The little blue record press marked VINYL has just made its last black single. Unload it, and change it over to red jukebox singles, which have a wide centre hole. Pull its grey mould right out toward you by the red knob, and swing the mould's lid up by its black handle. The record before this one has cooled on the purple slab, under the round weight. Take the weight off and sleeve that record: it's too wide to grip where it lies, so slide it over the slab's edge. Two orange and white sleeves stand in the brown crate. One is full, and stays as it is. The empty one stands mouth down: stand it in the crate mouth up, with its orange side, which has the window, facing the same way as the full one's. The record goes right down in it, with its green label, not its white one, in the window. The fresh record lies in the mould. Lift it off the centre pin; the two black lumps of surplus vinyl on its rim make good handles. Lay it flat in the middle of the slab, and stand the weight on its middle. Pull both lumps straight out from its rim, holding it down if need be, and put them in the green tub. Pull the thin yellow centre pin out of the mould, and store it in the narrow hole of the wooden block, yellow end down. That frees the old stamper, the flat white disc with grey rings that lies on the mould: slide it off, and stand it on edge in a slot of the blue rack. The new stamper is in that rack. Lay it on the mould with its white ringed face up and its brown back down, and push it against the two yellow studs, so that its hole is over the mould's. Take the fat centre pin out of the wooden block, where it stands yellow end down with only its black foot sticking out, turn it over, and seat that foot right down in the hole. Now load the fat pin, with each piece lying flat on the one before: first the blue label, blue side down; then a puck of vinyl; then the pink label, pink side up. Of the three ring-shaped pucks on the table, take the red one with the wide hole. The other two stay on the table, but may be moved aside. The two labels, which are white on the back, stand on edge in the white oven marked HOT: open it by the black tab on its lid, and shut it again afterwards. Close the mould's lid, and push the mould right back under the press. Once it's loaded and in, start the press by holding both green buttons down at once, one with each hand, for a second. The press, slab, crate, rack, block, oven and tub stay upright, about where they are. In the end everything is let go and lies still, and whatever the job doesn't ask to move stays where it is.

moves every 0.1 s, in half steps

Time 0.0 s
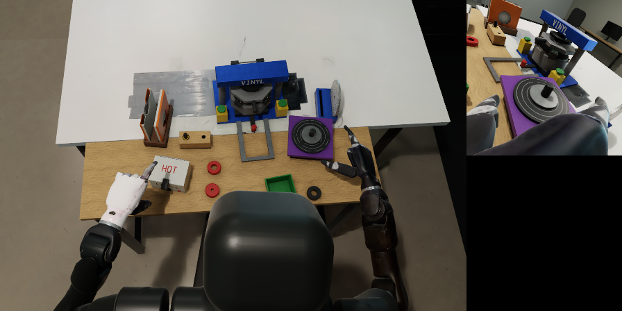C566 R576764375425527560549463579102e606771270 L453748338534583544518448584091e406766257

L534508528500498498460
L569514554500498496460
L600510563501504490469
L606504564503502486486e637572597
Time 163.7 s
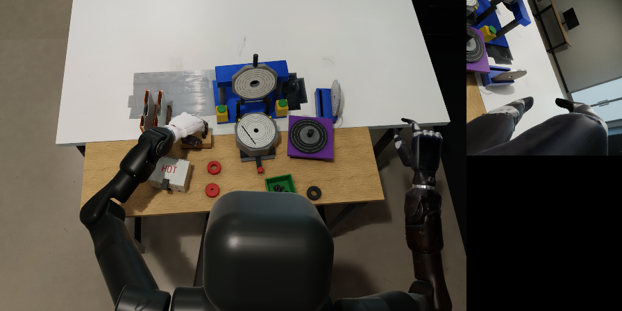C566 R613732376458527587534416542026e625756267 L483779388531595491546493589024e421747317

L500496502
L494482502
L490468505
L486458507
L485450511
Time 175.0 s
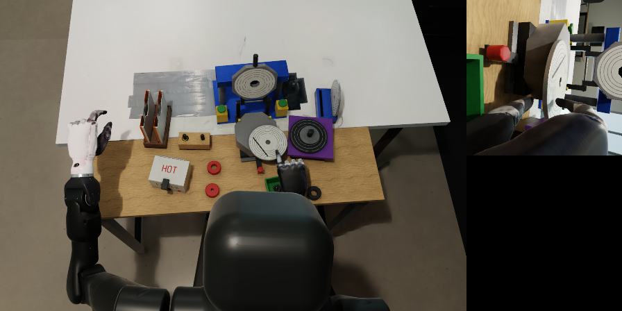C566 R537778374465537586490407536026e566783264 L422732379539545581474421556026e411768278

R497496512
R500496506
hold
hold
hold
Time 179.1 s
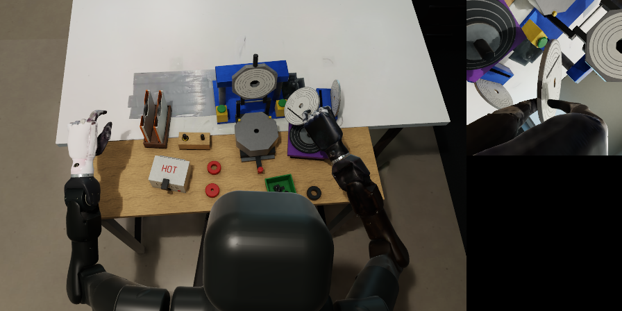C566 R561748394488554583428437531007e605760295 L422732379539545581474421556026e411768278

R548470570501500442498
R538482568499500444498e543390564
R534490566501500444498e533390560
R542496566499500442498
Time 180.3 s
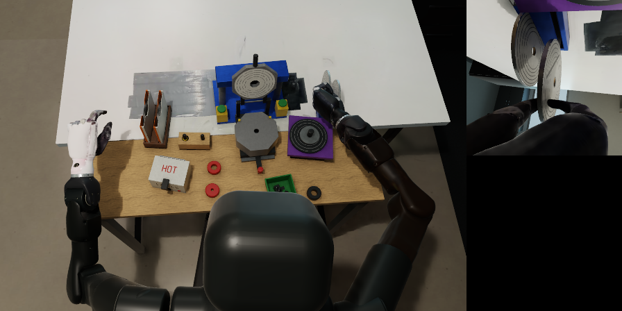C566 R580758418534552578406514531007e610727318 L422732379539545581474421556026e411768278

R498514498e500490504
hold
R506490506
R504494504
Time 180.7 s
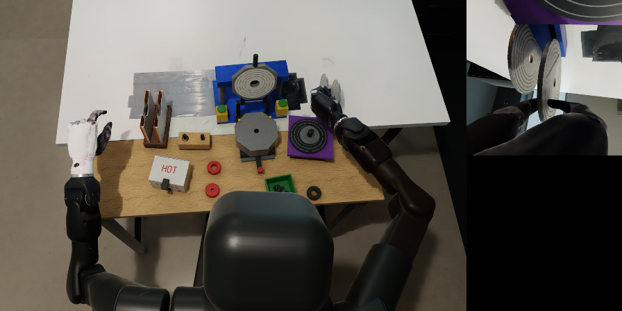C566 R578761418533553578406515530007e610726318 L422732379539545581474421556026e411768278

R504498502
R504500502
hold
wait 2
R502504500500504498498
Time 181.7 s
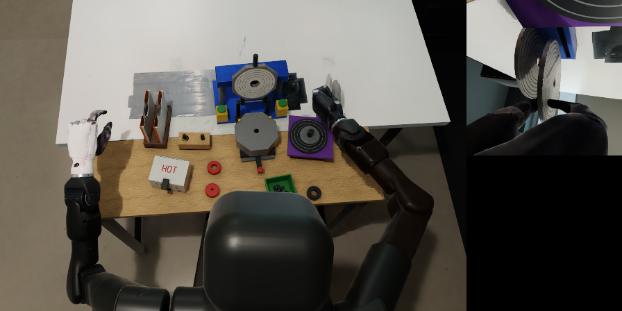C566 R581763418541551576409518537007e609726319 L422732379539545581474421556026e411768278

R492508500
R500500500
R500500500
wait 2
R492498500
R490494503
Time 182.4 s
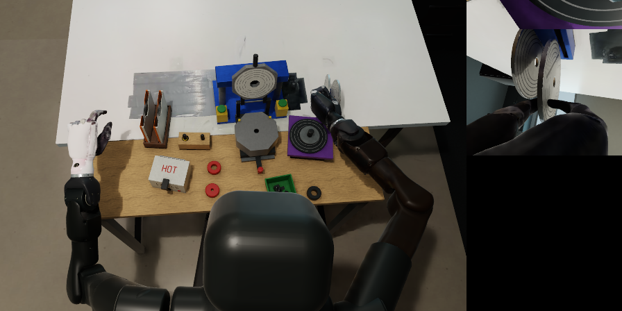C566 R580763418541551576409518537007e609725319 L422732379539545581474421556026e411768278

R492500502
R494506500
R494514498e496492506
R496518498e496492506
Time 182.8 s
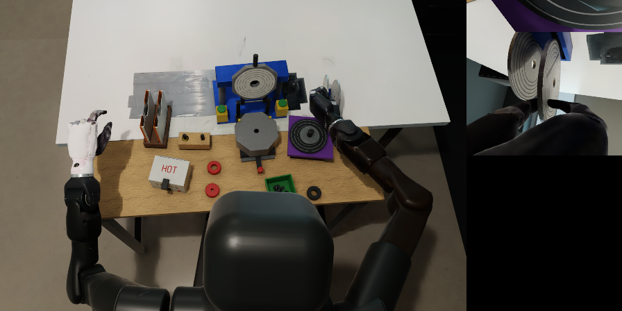C566 R579764418540551576409517537007e608724320 L422732379539545581474421556026e411768278

R500512502
R500512502
R500514500
R500516498
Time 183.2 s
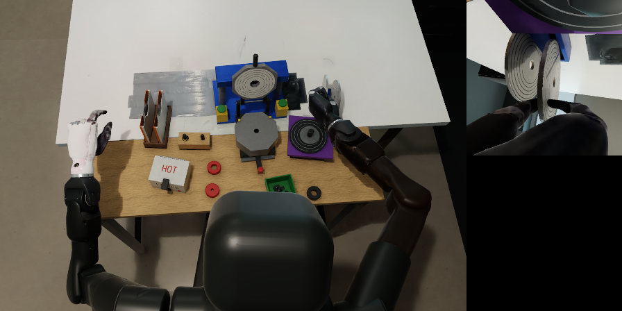C566 R579764419540550576409517537007e608724320 L422732379539545581474421556026e411768278

R502520498
R502520498
R502526496
R500530494
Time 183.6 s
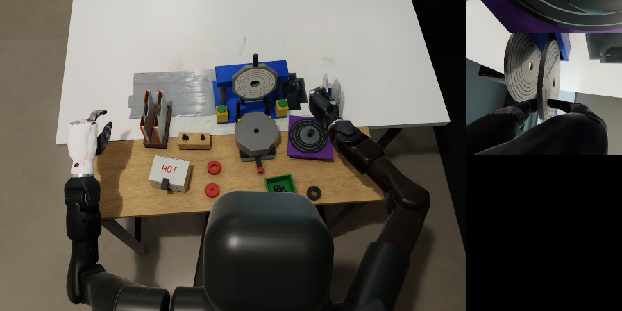C566 R579765419540550577409516538007e607725320 L422732379539545581474421556026e411768278

R500500500500500500498
R500500500
hold
R500504498
R500504494
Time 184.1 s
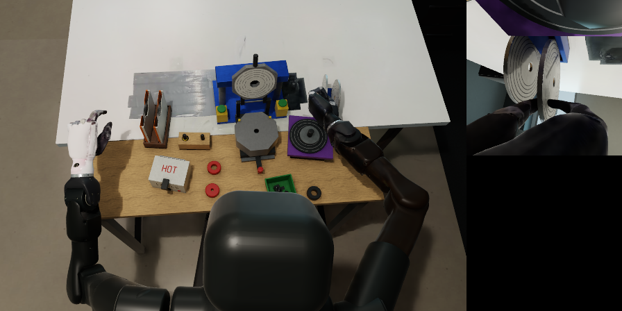C566 R579766419540550577409516538007e607725320 L422732379539545581474421556026e411768278

R503504490500500496498
R503510490
R502514494
R504518496
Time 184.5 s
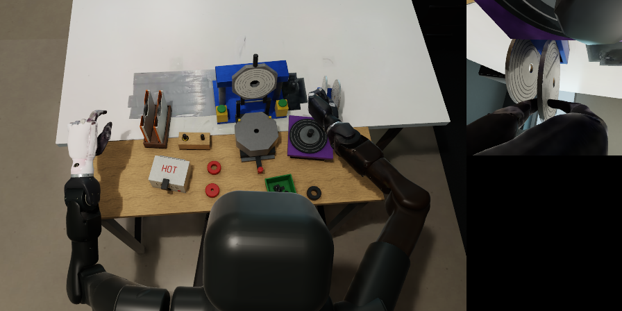C566 R579766418540549577409516537007e608725320 L422732379539545581474421556026e411768278

R502518498
R504522498
R504522498
R504524498
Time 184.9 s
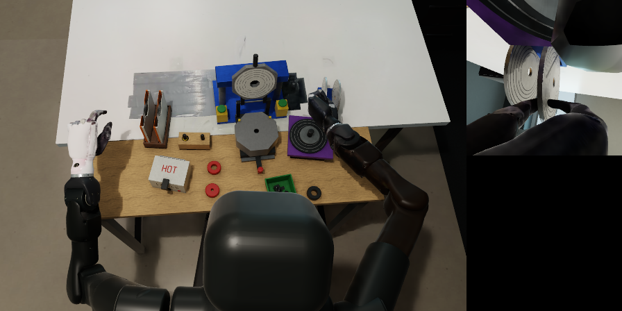C566 R579768418540549577409516538007e607727320 L422732379539545581474421556026e411768278

R502524498
R502522498
R502516496
R502512496
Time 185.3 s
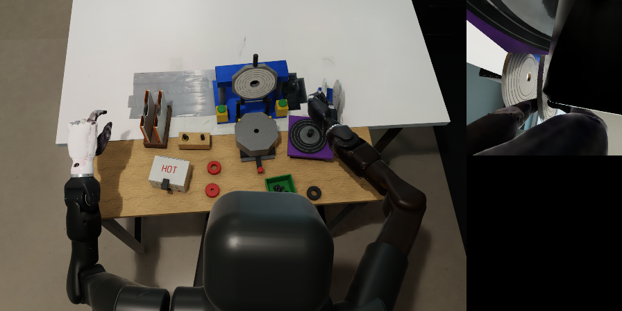C566 R579770418541549577409516538007e606728320 L422732379539545581474421556026e411768278

R502510496
R502510496
R500510496
R502508498
R502506498
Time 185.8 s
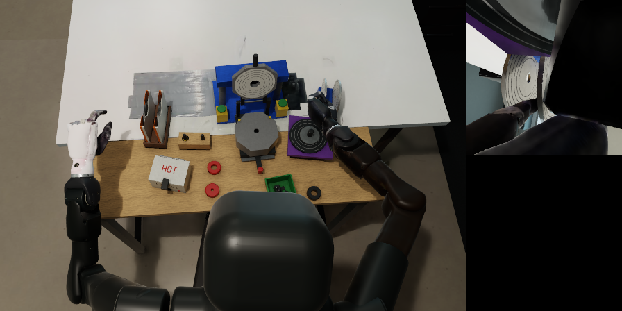C566 R579770418541549577409516538007e607728320 L422732379539545581474421556026e411768278

R502504498
R502504500
R500504500
R502504500
R500500500
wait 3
R498500500500500500521
R498500500500500500521
R500500500500500500509
R496492502
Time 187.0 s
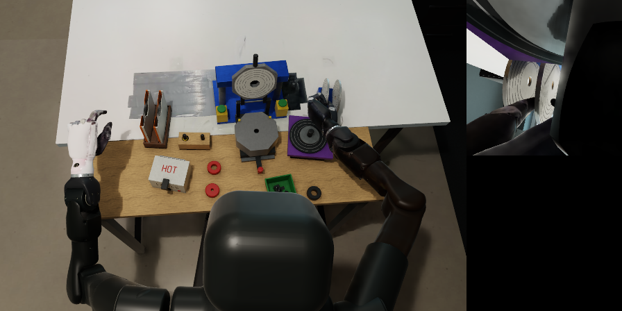C566 R580771418541549577409518538016e607728320 L422732379539545581474421556026e411768278

R496492502
R498494502
R493488490
R487482479
R482478471
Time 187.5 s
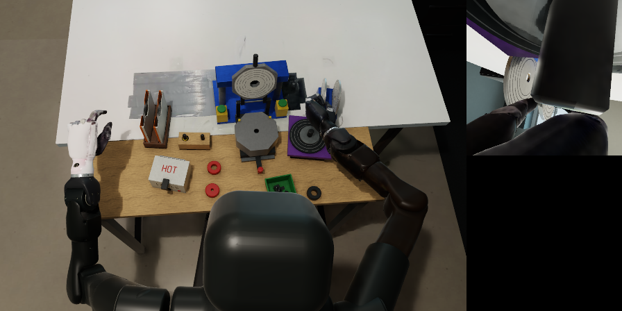C566 R577769416541548577409517538016e608727319 L422732379539545581474421556026e411768278

R488480469
R514466455500496504500
R541454440498494506500
R569474448499486514500
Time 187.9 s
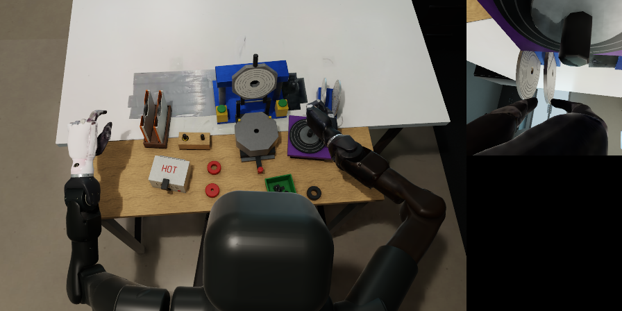C566 R576763407533551580406513531016e616725314 L422732379539545581474421556026e411768278

R578502464501478520500
R576548500503476520500
R568578530505474518500
R541562526503488510500
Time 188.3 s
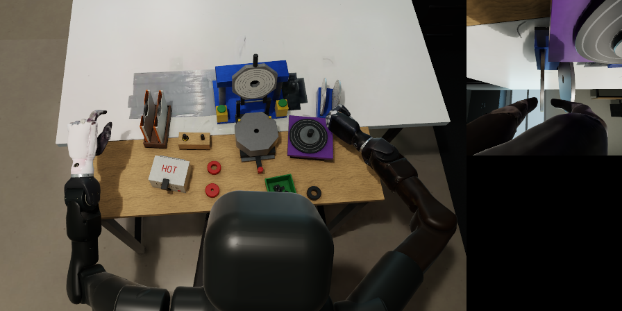C566 R589770408511551585401499514016e621727308 L422732379539545581474421556026e411768278

R508534508
R486508499
R492498500
R496496500
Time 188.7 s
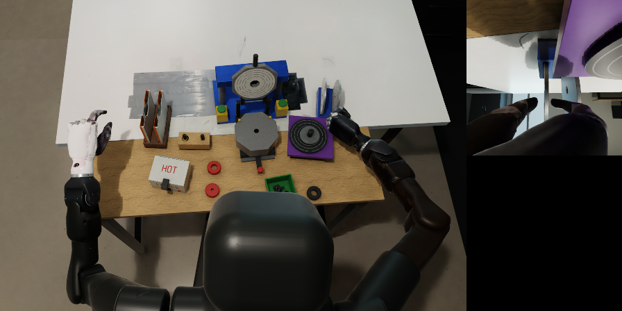C566 R589772409511552585401498514016e619730309 L422732379539545581474421556026e411768278

R496496500
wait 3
R499506514500500500511
R499514526500502500511
R498518534500504498507
R494518536
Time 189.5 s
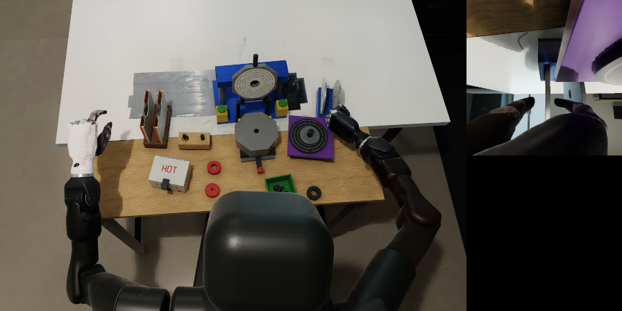C566 R590775413512552585401498515023e615732312 L422732379539545581474421556026e411768278

R491510525
R491504511
R494498502
hold
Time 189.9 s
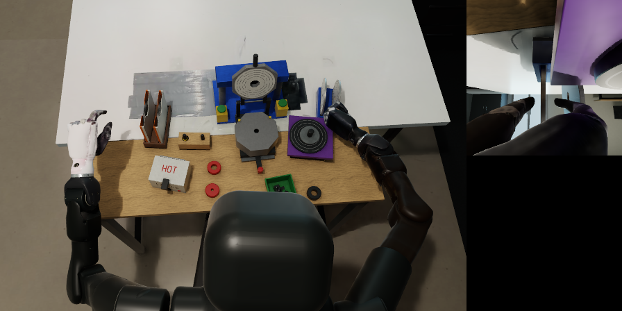C566 R589776415512551585401498515023e611733314 L422732379539545581474421556026e411768278

hold
R502500502500502500473
R502500502500502500473
hold
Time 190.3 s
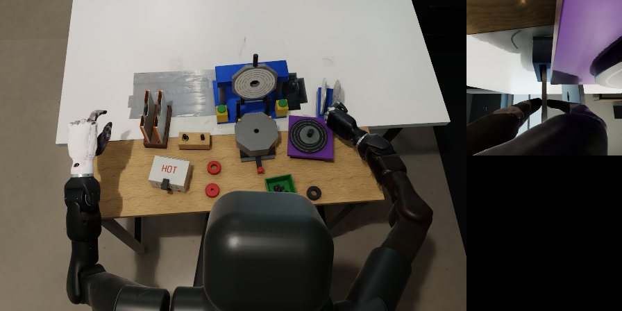C566 R589776415512551585401498515006e612733314 L422732379539545581474421556026e411768278

hold
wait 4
R500482500
R500464500
R500440500
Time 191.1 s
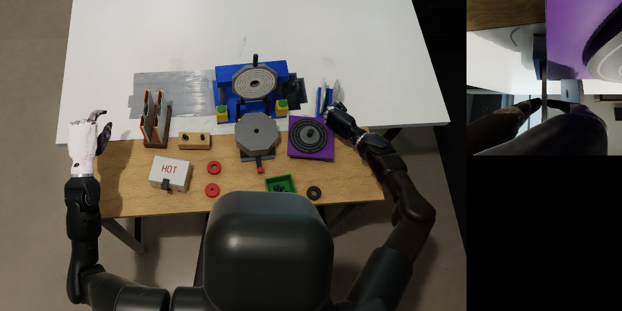C566 R588774415512552584401499515006e613731314 L422732379539545581474421556026e411768278

R502424502
R504442502
R504466504
R506492502
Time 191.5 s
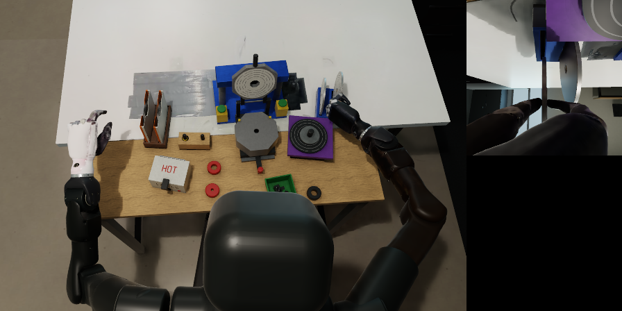C566 R588765415512551585401499514006e616726313 L422732379539545581474421556026e411768278

R504498500
R504498500
R504498500
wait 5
R506462472509496518500
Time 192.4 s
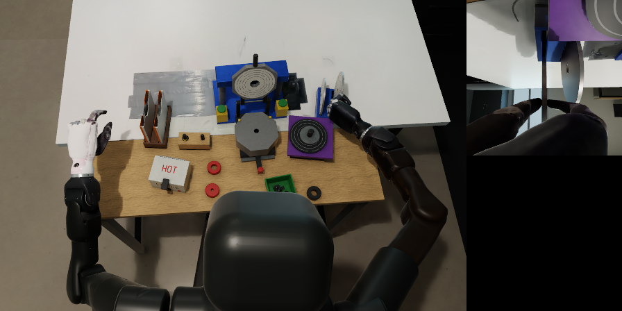C566 R587763414510551586401496514006e618726312 L422732379539545581474421556027e411768278

R513424443516492535500
R528410426518490541500
R540420420516490541500
R530426416514488541500
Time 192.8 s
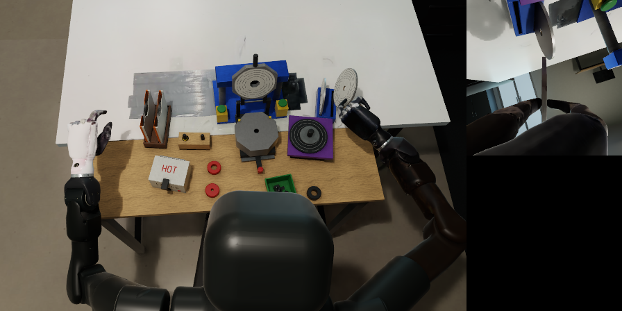C566 R588744402488539591407464503006e628725300 L422732379539545581474421556027e411768278

R517428415512484543500e542520424
R502438418508480546500e529528434
R490454420503478548500
R462478426492476546500
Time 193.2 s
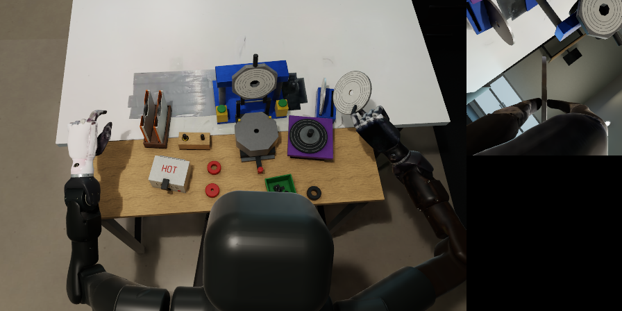C566 R586729388464524590426434488006e633729290 L422732379539545581474421556027e411768278

R444484433488474547500
R419512448480474545500
R404534463472474542500e470566500
R389558478464478536500e456574510
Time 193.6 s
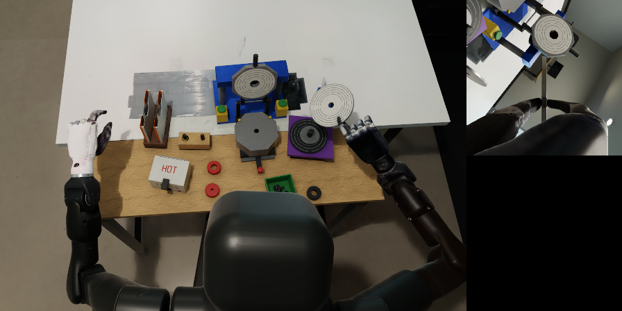C566 R571730379444523579450414489006e631736288 L422732379539545581474421556027e411768278

R389568488462482534500
R388576494459486528500
R390580500459488522500
R392578504461490520500
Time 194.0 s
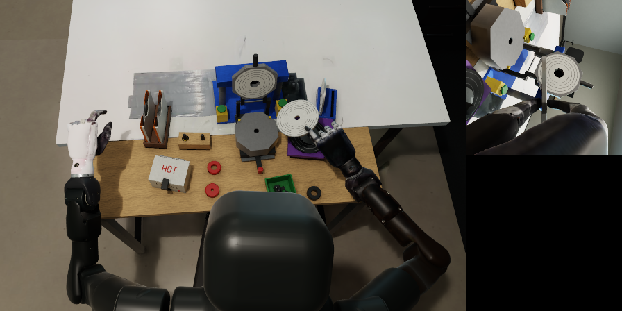C566 R551745378433533567466407512006e621747291 L422732379539545581474421556027e411768278

R396578510461494518500
R396578512459496516500
R397578514459496516500
R430544508477496511500
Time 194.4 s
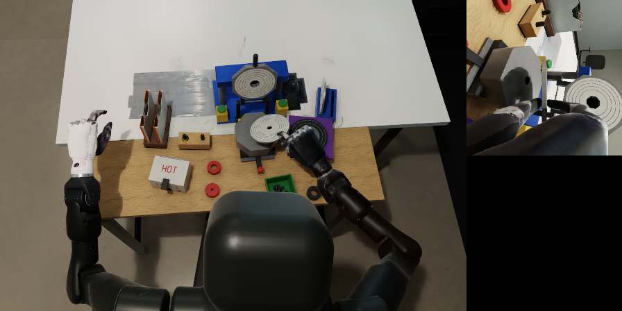C566 R534761380429544555474411538006e610755296 L422732379539545581474421556027e411768278

R464512500494496504500
R490496501e488510499
R496498500e492508496
R496502498
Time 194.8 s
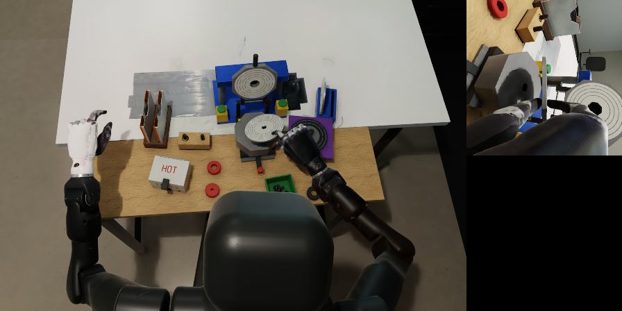C566 R532760381428543554475411538006e608757297 L422732379539545581474421556027e411768278

R494506496
R496504498
hold
hold
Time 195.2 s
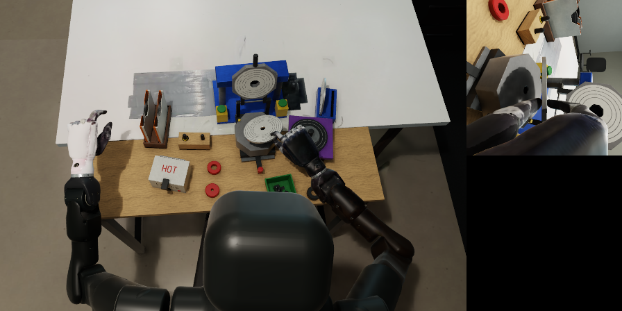C566 R531761381427543554475411538006e607757297 L422732379539545581474421556027e411768278

hold
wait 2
R500506498
R498510496
R498514496
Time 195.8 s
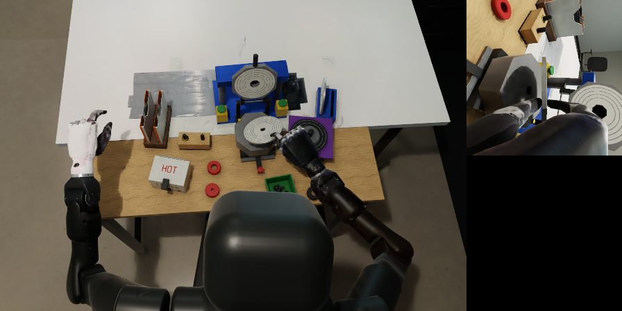C566 R531762381428544554475411538006e607758297 L422732379539545581474421556027e411768278

R498512496
R498512498
R498512498
R498512498
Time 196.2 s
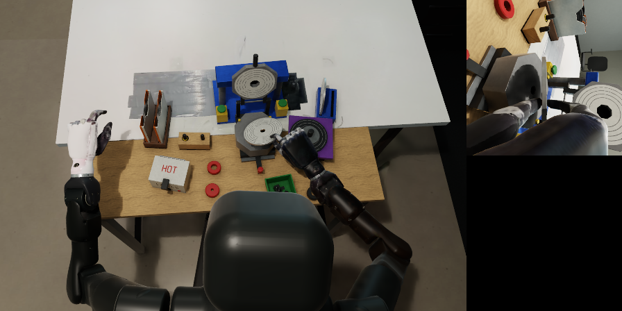C566 R532764381428544554475411538006e606759296 L422732379539545581474421556027e411768278

R498512498
R498508498
R498502498
hold
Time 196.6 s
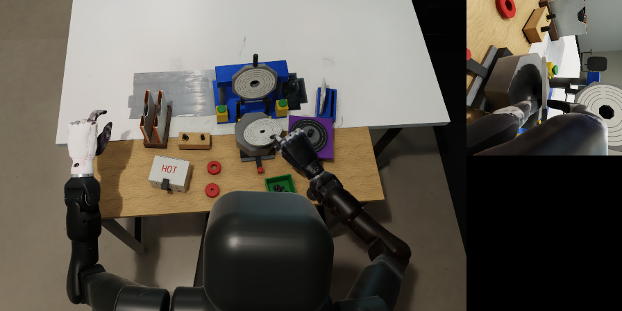C566 R532765381428543554475411538006e606759296 L422732379539545581474421556027e411768278

hold
R498502498
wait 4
R500502498498500500526
R500502498498500500526
R500502500500500500513
hold
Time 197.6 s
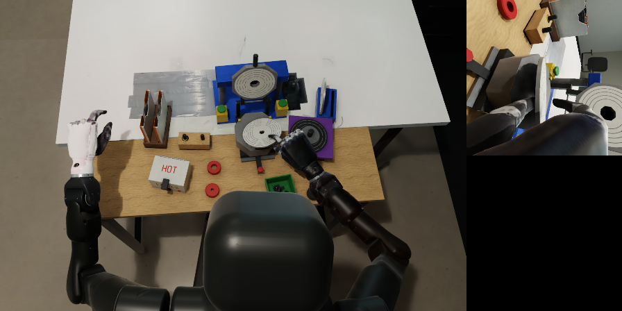C566 R531766380428543554475411538019e606759296 L422732379539545581474421556027e411768278

hold
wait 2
R502506498
R504516496
R506522494
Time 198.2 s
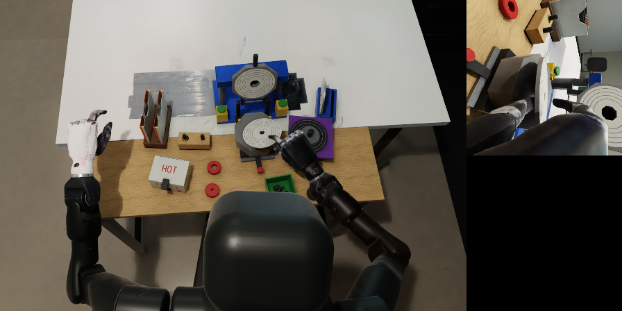C566 R532767380428543554475411538019e606760295 L422732379539545581474421556027e411768278

R506526492
R504526492
R504526494
R504526494
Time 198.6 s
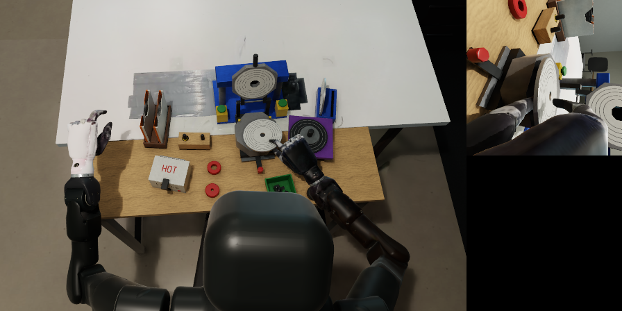C566 R533772379428543554475411538019e605761294 L422732379539545581474421556027e411768278

R504526496
R502526494
R502526494
R513518487
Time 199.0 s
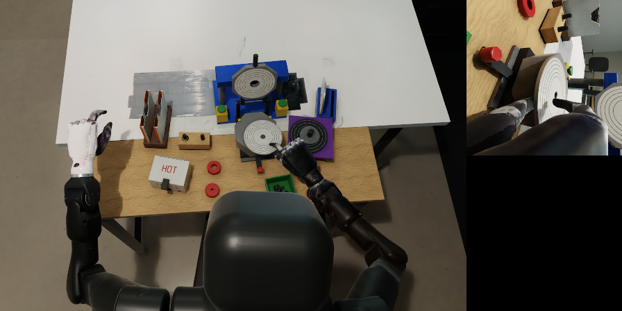C566 R533776378427543554475411538019e605762292 L422732379539545581474421556027e411768278

R525512481
R535510474
R541508474
R529506482
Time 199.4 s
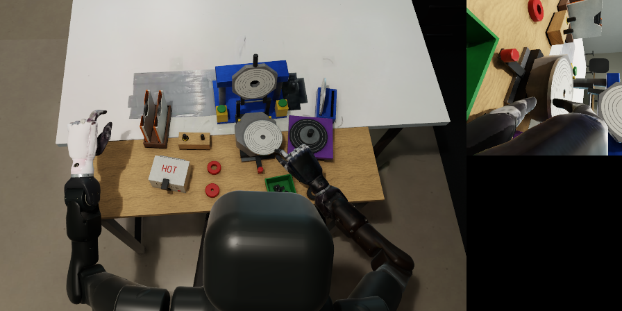C566 R537777374427543553475411538019e608762289 L422732379539545581474421556027e411768278

R518504493
R506500500
R504498500
R504498500
R504498500
hold
